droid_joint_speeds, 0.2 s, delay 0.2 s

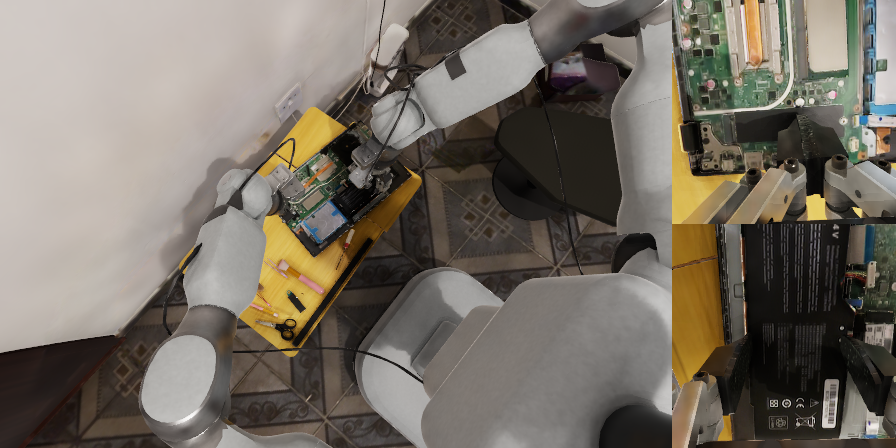R joints 35 45 -108 99 53 -33 -26, 406 -202 46, 2 11 -99, 99 -14 0, 61. L joints -18 -77 86 -63 -39 27 47, 521 -13 26, -3 -18 -98, -99 15 0, 0. Camera 287 71 965, 12 -14 -98, -76 -65 0

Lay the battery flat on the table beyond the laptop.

[0.13, 0.11, -0.20, -0.01, 0.17, 0.11, 0.09, 0.52, -0.01, 0.02, 0.00, -0.03, 0.00, 0.01, 0.00, 1.00]
